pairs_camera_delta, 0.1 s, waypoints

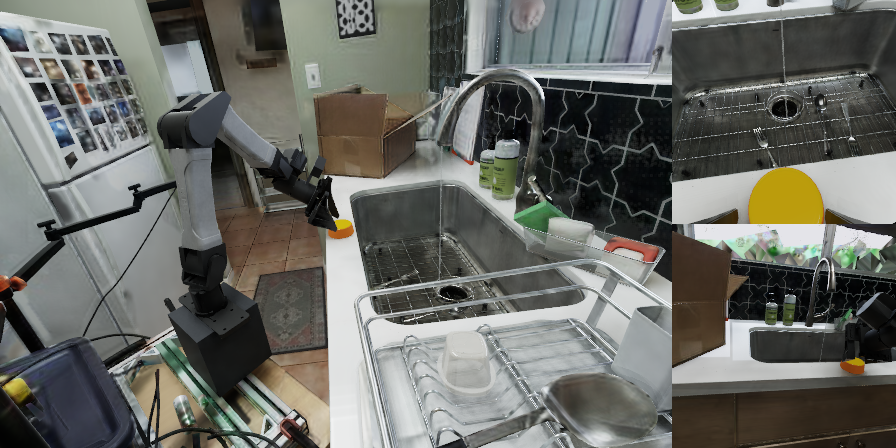R -5 -7 946, 89 42 15, -8 48 -87, 74. Camera 687, -13 -89 -43

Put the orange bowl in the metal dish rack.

position x=+12 y=+13 z=+2 rotation rx=-2.8 ry=-0.7 rz=+0.7
